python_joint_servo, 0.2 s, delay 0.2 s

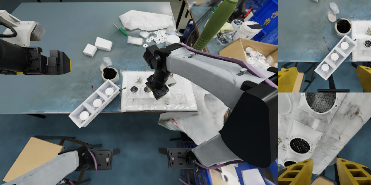R joints 27 104 78 -65 -4 87, 289 -73 84, -4 7 -100, -87 -50 0, 37. L joints 13 77 97 -83 5 11, 275 277 302, 46 2 -89, 2 -100 -1, 94. Camera 58 4 556, 44 -1 -90, -1 -100 0
right.servo_j([0.463, 1.808, 1.365, -1.127, -0.077, 1.511])
right.gripper.move(0.037)
left.servo_j([0.228, 1.339, 1.692, -1.447, 0.088, 0.185])
left.gripper.move(0.094)

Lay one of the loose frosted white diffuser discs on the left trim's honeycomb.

right.servo_j([0.518, 2.007, 1.631, -1.228, -0.189, 1.471])
right.gripper.move(0.033)
